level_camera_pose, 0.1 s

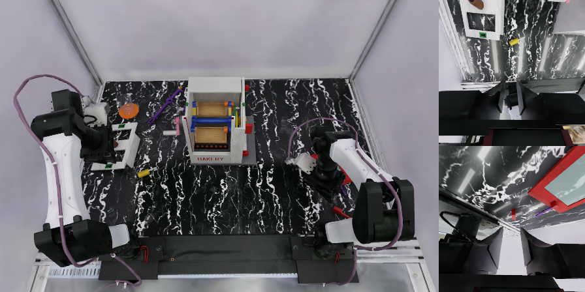R 353 873 338, 13 98 -16, 63 4 77, 38. L -334 714 393, 9 93 36, 99 -11 2, 26. Camera 959, -1 86 52, 100 1 0
R588718334513598484563504577038 L416679348509593536599489502026

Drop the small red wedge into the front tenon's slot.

R593717331522596484558500582037
